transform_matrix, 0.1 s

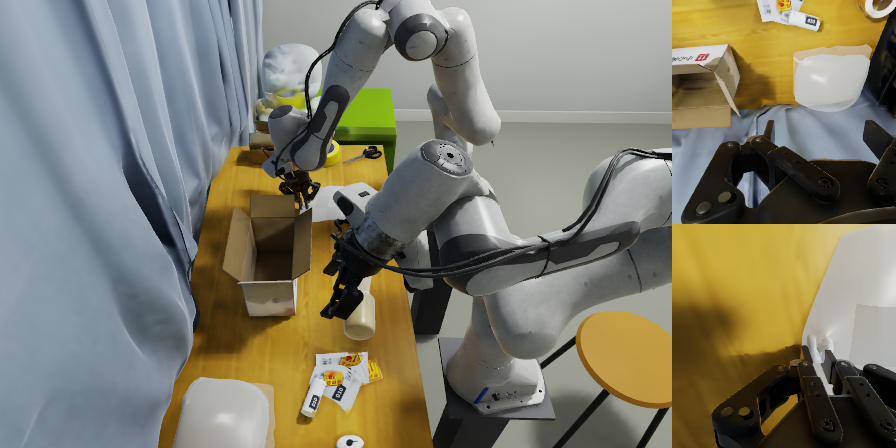R 449 -257 23, -14 4 -99, -97 17 15, 17. L 348 355 401, 47 1 -88, 1 100 2, 88. Camera 319 837 1084, 2 -69 -72, -100 -3 0
right matrix: -0.173 -0.975 -0.142 0.449 -0.985 0.169 0.037 -0.257 -0.012 0.146 -0.989 0.023; gripper: 0.017
left matrix: -0.884 0.015 0.467 0.348 0.021 1.000 0.009 0.355 -0.467 0.018 -0.884 0.401; gripper: 0.088

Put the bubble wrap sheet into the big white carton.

right matrix: -0.170 -0.976 -0.137 0.451 -0.985 0.168 0.025 -0.256 -0.002 0.139 -0.990 0.017; gripper: 0.000
